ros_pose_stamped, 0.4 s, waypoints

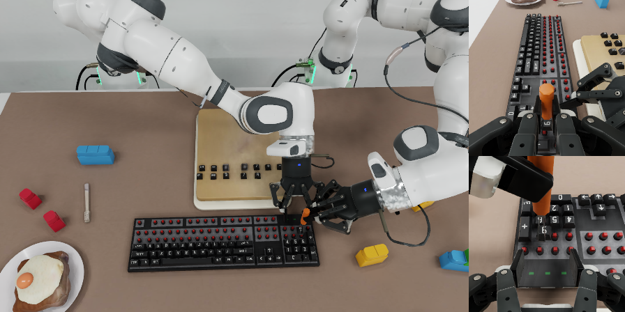R 660 163 38, 75 1 -66, -1 -100 -1, 56. L 692 173 122, 0 -83 -56, -100 1 -2, 14. Camera 1059 -31 876, -58 4 -81, 4 100 2
right_pose: {position: {x: 0.6596, y: 0.1631, z: 0.0384}, orientation: {x: -0.911, y: 0.006, z: -0.413, w: 0.005}}
right_gripper: {position: 0.0558}
left_pose: {position: {x: 0.6923, y: 0.1733, z: 0.1221}, orientation: {x: 0.618, y: -0.632, z: 0.333, w: 0.327}}
left_gripper: {position: 0.0136}

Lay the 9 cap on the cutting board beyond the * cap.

right_pose: {position: {x: 0.6698, y: 0.1552, z: 0.0659}, orientation: {x: -0.915, y: 0.000, z: -0.405, w: -0.001}}
right_gripper: {position: 0.0561}
left_pose: {position: {x: 0.6867, y: 0.1607, z: 0.1374}, orientation: {x: 0.623, y: -0.623, z: 0.334, w: 0.335}}
left_gripper: {position: 0.0000}
